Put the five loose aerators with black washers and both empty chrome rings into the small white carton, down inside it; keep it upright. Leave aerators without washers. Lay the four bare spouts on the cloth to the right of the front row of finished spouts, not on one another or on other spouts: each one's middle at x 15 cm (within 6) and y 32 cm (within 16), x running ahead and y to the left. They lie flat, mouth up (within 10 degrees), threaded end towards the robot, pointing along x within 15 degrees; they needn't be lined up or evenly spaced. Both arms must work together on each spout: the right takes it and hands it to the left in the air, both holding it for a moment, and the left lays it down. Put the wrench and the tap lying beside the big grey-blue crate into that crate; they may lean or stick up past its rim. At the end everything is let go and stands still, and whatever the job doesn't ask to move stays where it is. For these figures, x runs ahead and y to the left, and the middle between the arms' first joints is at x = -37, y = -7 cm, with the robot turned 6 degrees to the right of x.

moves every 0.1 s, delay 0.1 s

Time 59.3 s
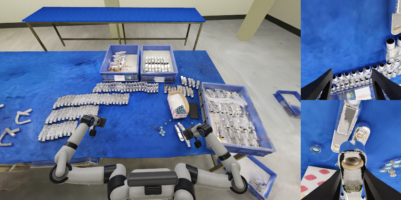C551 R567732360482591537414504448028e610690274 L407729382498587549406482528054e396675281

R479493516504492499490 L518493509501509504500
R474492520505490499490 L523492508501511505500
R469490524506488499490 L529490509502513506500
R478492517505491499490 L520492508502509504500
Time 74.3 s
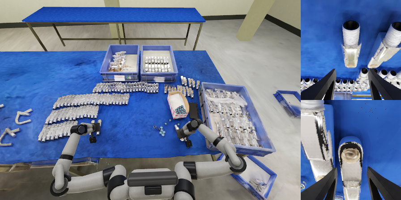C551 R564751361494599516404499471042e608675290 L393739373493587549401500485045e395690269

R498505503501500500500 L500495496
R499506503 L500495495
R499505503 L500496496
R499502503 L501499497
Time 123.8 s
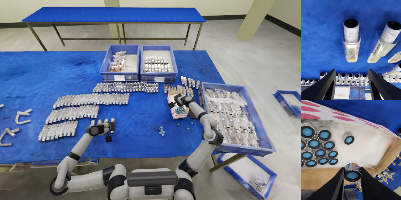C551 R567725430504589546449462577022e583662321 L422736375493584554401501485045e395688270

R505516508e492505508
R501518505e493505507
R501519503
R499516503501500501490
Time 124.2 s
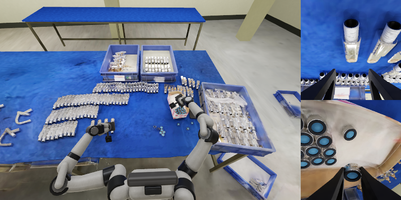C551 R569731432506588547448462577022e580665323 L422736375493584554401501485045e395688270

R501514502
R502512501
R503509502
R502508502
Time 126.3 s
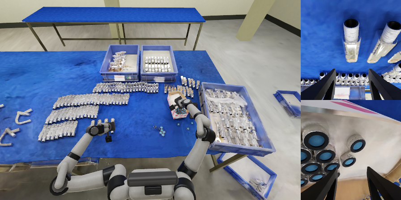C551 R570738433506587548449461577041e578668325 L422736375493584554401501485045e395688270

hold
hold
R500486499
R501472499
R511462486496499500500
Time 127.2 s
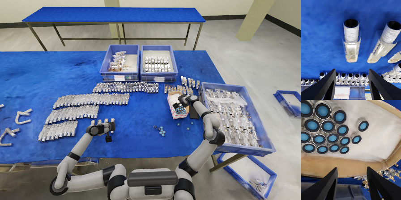C551 R575724423504592540447468579041e585658318 L422736375493584554401501485045e395688270

R515502478494498499500
R515498481494498499500
R517499473492497498500
R524501466491497498500
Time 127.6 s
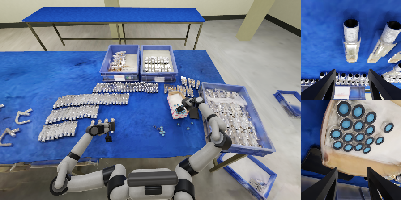C551 R582725412505596529444479580041e591656312 L422736375493584554401501485045e395688270

R517501479495499499500e513504487
R514505481494499499500e510506490
R514511475492497499500
R517515471490496499500
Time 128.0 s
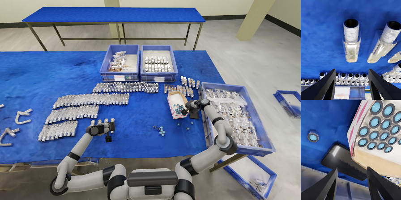C551 R588727403505598520442486580041e595657308 L422736375493584554401501485045e395688270

R516511480493499499500
R510510487496499499500
R509511488496498498500
R510514486495498499500
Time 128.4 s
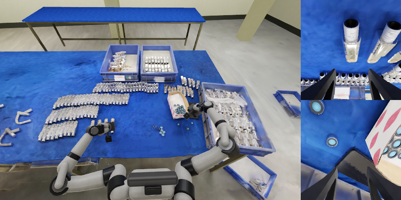C551 R592731397505599514440492580041e597658306 L422736375493584554401501485045e395688270

R509512488495498499500
R508512489496499499500
R509511491496500498500
R508509492497500499500
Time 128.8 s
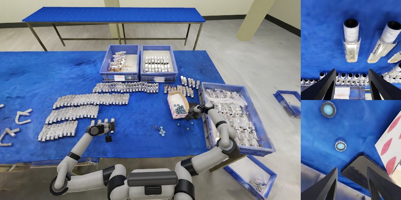C551 R593734394505599510439495579041e598659305 L422736375493584554401501485045e395688270

R506509492497499499500
R507508492497499499500
R507509492497499499500
R507508493497499498500
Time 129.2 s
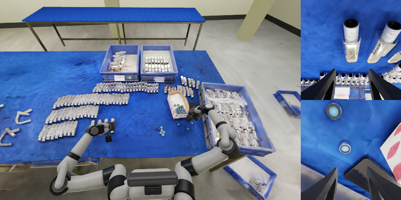C551 R594736392505600508438497579041e598659305 L422736375493584554401501485045e395688270

R507505495
R505503497
R505503497
R505503497
R505503497
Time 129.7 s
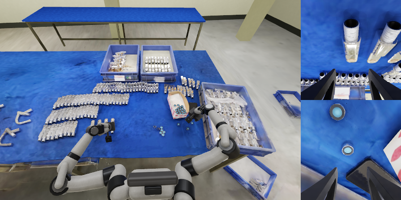C551 R595737392505600507438498579041e598660305 L422736375493584554401501485045e395688270

R504502498
R502501499
R501501499
hold
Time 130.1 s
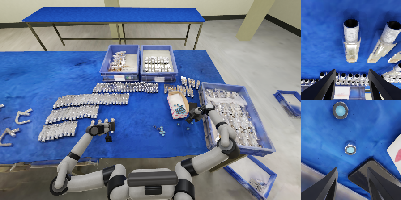C551 R596738391506600506438499579041e599660305 L422736375493584554401501485045e395688270

hold
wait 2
R500512500
R500522499
R499524499
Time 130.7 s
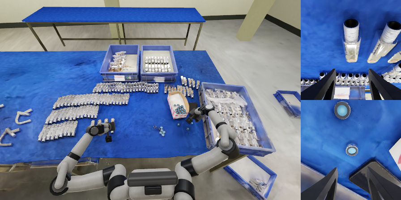C551 R596742390507600504438501578041e599661306 L422736375493584554401501485045e395688270

R500518502
R499513505
R500510506
R499508505
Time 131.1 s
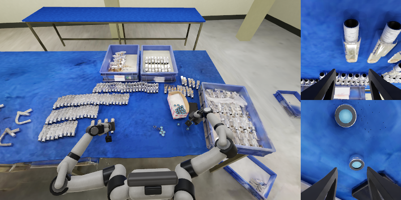C551 R597749389506600503438501578041e598664307 L422736375493584554401501485045e395688270

R499505506
R498504506
R499503506
R499504506e495496506
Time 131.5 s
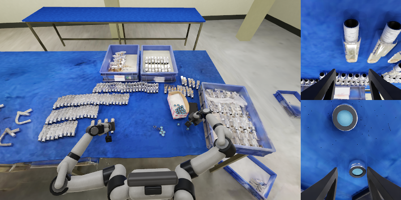C551 R597752389507600503438501578041e598666308 L422736375493584554401501485045e395688270

R499504506e494495507
R499502504
R499498504
R499498504
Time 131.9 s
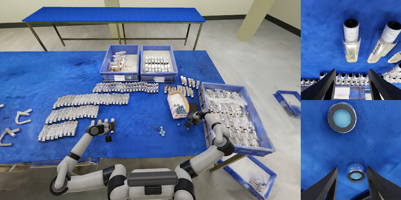C551 R597754390507600504437502578041e596665310 L422736375493584554401501485045e395688270

R500498503
R500498503
R500498503
R500499503
R499499502
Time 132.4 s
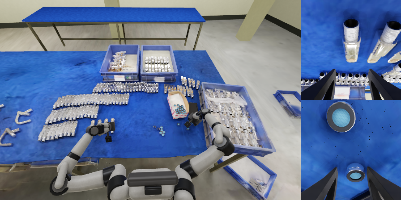C551 R597754390507600505438501578041e596665310 L422736375493584554401501485045e395688270

hold
hold
hold
R499500500500500501460
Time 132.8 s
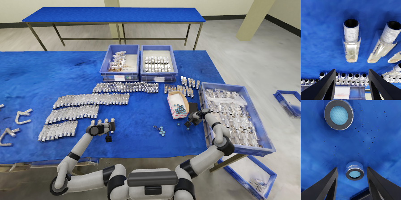C551 R597754391507600505438500579041e596665310 L422736375493584554401501485045e395688270

R500500500500500501460
R500500500500500500472
R500499500500500500478
R499500500500500500478
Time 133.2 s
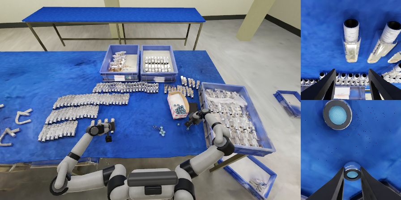C551 R597753391506600505438500579022e596664310 L422736375493584554401501485045e395688270

R500500500500500500478
R499486499
R498472498
R498453500503501500490
R498445500506502500490
R493445507509503501490
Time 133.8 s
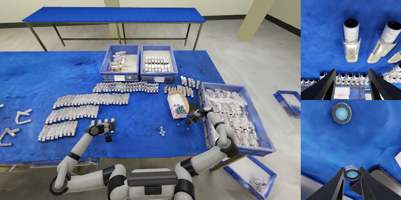C551 R596739390506600508439497579022e598659305 L422736375493584554401501485045e395688270

R489447513510503501490
R483467520509503500490
R477486525507503500490e494500508
R474499525505502500490e491503515
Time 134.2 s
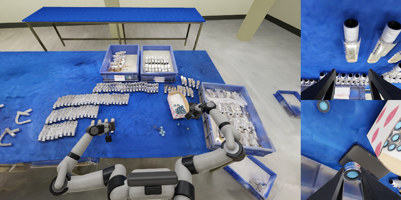C551 R589724398505598521443486581022e598654302 L422736375493584554401501485045e395688270

R476505524504502501490
R479503527505502501490
R475501528506501500490
R475501528506502500490
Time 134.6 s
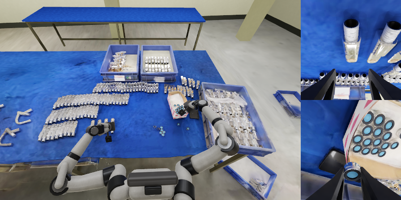C551 R580724408504596528445479581022e593654309 L422736375493584554401501485045e395688270

R475502527505502500490
R475503527505502500490
R474507527505502500490
R475510526505502500490
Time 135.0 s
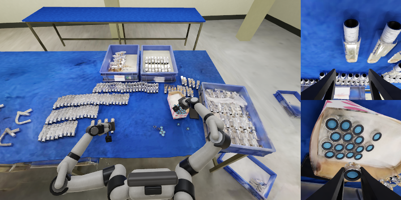C551 R570725419505593535448472581022e587655316 L422736375493584554401501485045e395688270

R478512523505501500490
R485509514e492512510
R493512506
R498516503
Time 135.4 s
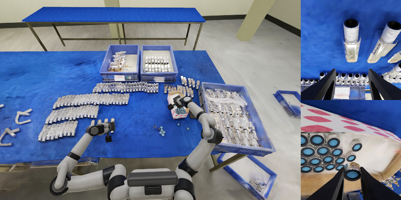C551 R563728424504592539448468579022e582658321 L422736375493584554401501485045e395688270

R501518503
R499516502
R500511502
R501508503
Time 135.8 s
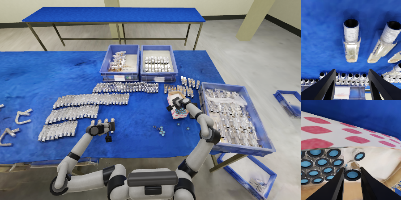C551 R562735425503592539449468580022e581662322 L422736375493584554401501485045e395688270

R501507503501501499490
R501508502
R500508502
R500508502
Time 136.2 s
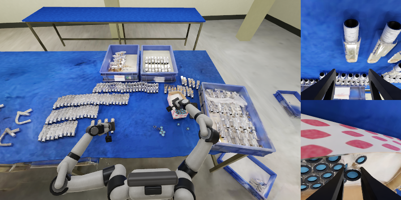C551 R562737425504592539450468580022e581663323 L422736375493584554401501485045e395688270

R501504502
R501502501
hold
hold
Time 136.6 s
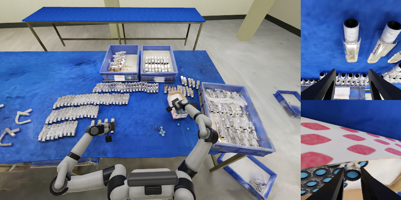C551 R562738425504592539450468580022e580664323 L422736375493584554401501485045e395688270

R501500501501500499521
R501500501501500499521
R501500500501500500519
hold
hold
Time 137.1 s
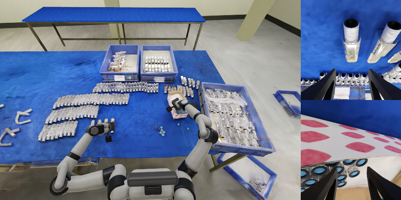C551 R562738426505591540449467580041e580664323 L422736375493584554401501485045e395688270

hold
hold
R500484499
R500468498500499500500
R500459481497494497500
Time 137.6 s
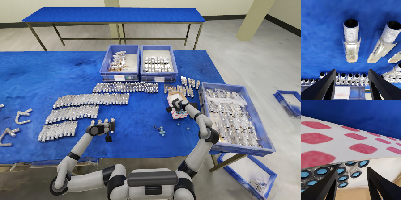C551 R563736425505592539449468580041e582661321 L422736375493584554401501485045e395688270

R499460463494489496500
R499478456492487495500
R506491460493490495500
R504498462493490496500
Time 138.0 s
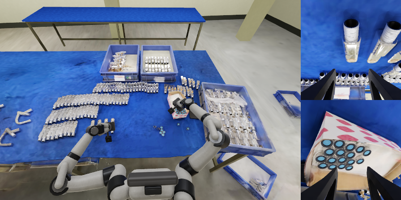C551 R562725412505594534437477574041e588654314 L422736375493584554401501485045e395688270

R502499473495493498500e515502483
R502501476496493497500e514505485
R501508470494490496500
R499513465492489496500
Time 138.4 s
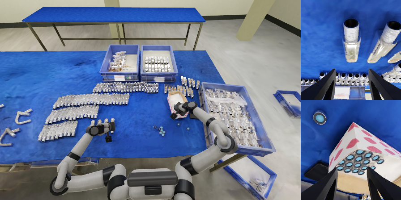C551 R563728398506596526426487566041e595654307 L422736375493584554401501485045e395688270

R503506480496494497500
R502507487497495497500
R501510487497494497500
R501514485495495497500
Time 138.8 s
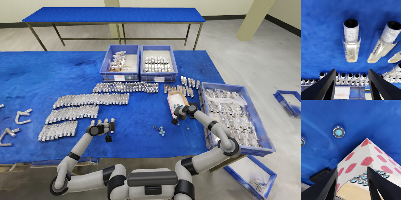C551 R564731391508597523420493560041e597655304 L422736375493584554401501485045e395688270

R502512488496496498500
R502509490497496498500
R501510490497497499500
R501508492497498499500
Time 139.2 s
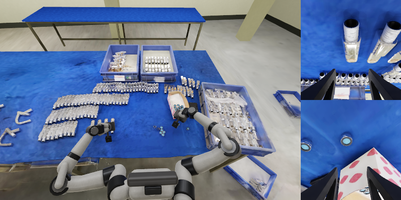C551 R564734388509597521417496556041e598656303 L422736375493584554401501485045e395688270

R501508492497498499500
R501508492497497499500
R501509492497497499500
R501507493
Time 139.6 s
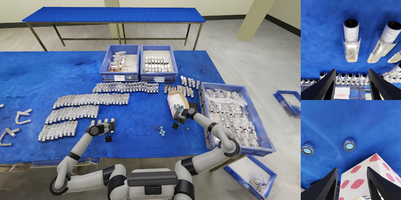C551 R564737387510598519416498554041e598656303 L422736375493584554401501485045e395688270

R501505495
R501503497
R501502498
R502502498
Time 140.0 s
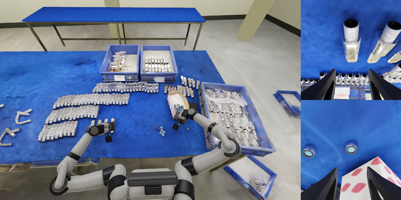C551 R564737386510598518415499553041e598657303 L422736375493584554401501485045e395688270

R502501498
R501501498
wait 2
R502512502
R503522504
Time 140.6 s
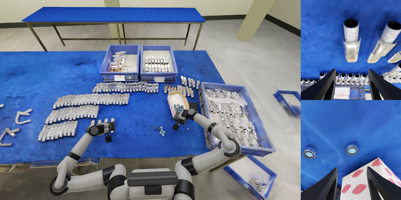C551 R564738385510598518415499553041e598657304 L422736375493584554401501485045e395688270

R501523504
R500517505
R500513507
R499511507
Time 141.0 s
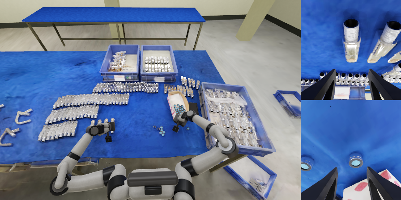C551 R566748386510598516415500553041e597660306 L422736375493584554401501485045e395688270

R498508505
R499505506
R499504507
R498504506
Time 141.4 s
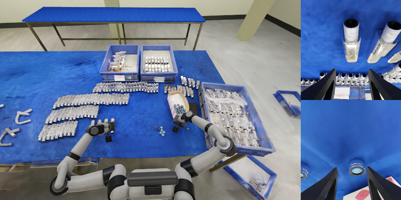C551 R566751386510598515415500553041e596661308 L422736375493584554401501485045e395688270

R498504506
R498504506
R498501506
R497499505e496495503
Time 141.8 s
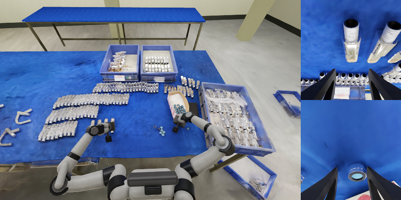C551 R566754387510598516415500553041e596662309 L422736375493584554401501485045e395688270

R498498504e496495503
R499499502
R499498502
R498498502
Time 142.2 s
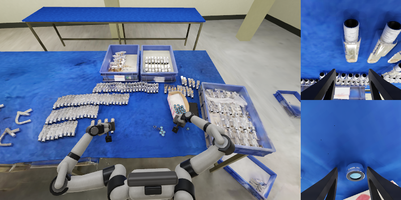C551 R566754388510598517415500553041e595661310 L422736375493584554401501485045e395688270

R498499502
R499499501
hold
hold
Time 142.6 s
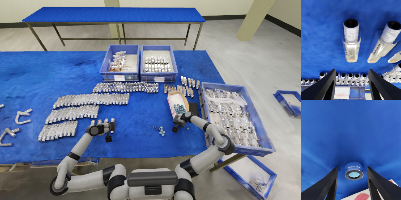C551 R566753388510598517415500553041e595661310 L422736375493584554401501485045e395688270

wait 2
R500500500500500500460
R500500500500500500460
R500500500500500500472
R500500500500500500478
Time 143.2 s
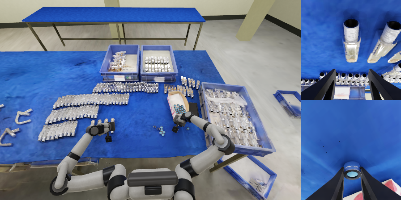C551 R566753388510598517415500553023e595661310 L422736375493584554401501485045e395688270

R500500500500500499478
R500500500500500500478
hold
hold
